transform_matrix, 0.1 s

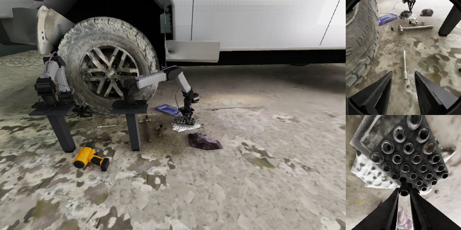R 261 -622 68, 2 -2 -100, 56 -83 3, 21. L 256 153 139, 10 -85 -52, -99 -11 0, 45. Camera -878 -454 789, 86 -4 -51, -4 -100 0
right matrix: 0.828 0.560 0.023 0.261 0.560 -0.828 -0.020 -0.622 0.007 0.030 -1.000 0.068; gripper: 0.021
left matrix: 0.055 -0.994 0.099 0.256 -0.512 -0.113 -0.851 0.153 0.857 -0.004 -0.515 0.139; gripper: 0.045

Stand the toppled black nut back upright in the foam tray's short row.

right matrix: 0.839 0.543 0.019 0.258 0.543 -0.839 -0.024 -0.620 0.003 0.030 -1.000 0.058; gripper: 0.000
left matrix: 0.055 -0.994 0.099 0.256 -0.512 -0.113 -0.851 0.153 0.857 -0.004 -0.515 0.140
